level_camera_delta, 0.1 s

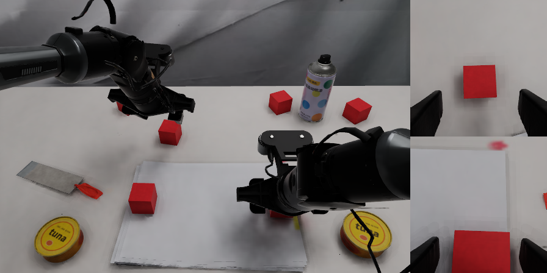R 116 456 315, 1 88 47, 100 0 -4, 70. L -107 396 490, 11 88 46, 97 1 -25, 69. Camera 488, -3 69 73, 100 4 0

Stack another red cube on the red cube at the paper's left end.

R500476497500501500499 L501510503500500500501
